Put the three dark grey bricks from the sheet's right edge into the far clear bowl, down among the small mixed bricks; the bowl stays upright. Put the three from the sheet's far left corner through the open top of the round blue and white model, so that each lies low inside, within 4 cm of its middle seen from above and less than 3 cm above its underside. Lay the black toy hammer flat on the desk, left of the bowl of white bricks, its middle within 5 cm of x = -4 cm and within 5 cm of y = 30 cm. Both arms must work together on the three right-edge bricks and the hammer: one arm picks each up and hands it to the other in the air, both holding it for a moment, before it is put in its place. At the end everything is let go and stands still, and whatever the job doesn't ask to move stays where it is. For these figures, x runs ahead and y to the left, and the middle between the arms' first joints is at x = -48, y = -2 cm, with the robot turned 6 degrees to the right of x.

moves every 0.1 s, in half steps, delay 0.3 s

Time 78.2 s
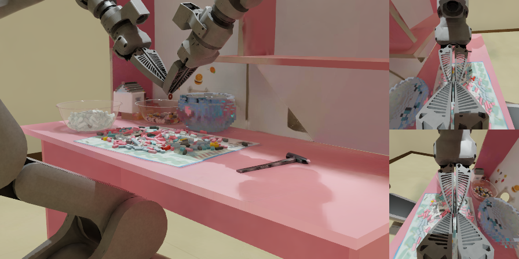C511 R488535551451570552564489576013e504455428 L487531551559570460436511424005e354467599

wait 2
R507490492 L497498501
R513480486 L494494504
R515484482497502497500 L489488509504498501500
R512492483496504494500 L485482512509496503500
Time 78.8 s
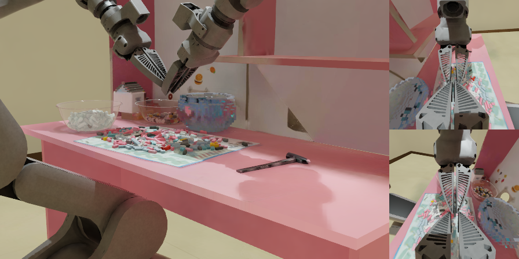C511 R488535551451570552564489576018e504455427 L487531551559570460436511424005e354466599

R515504467491508489500 L479480529517494506500
R520512454488512485500 L477480543523494508500
R522510448488514485500 L481490561525492507500
R522508448488514485500 L489500570527492507500
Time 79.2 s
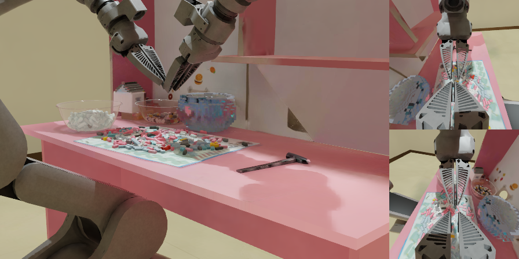C511 R490533547454573551566490575018e503454424 L484529553558573464437513424005e354464600

R522510448486514485500 L489506575527492507500
R522510448487514483500 L492504571525494507500
R522510448487514483500 L491504571525492508500
R521510450486514485500 L490502573526492509500
